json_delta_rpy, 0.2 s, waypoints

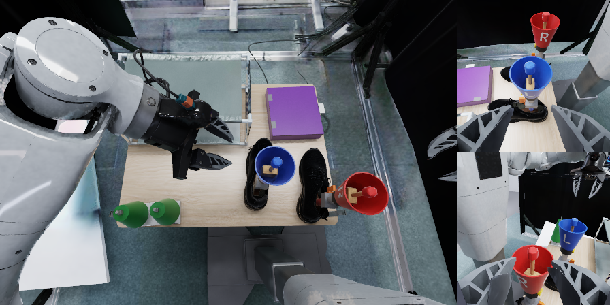R 262 -180 424, -36 87 -34, 92 38 0, 41. L 296 204 420, -9 -70 -71, -99 11 1, 41. Camera 165 202 792, 32 0 -95, -1 -100 0

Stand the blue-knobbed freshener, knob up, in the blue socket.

{"right": {"position": {"x": 0.1, "y": 0.0, "z": 0.0}, "rotation": {"roll": 0.0, "pitch": 0.0, "yaw": -0.1}, "grip": 0.54}, "left": {"position": {"x": 0.8, "y": 1.2, "z": 0.8}, "rotation": {"roll": 0.0, "pitch": -0.1, "yaw": 0.0}, "grip": 0.54}}
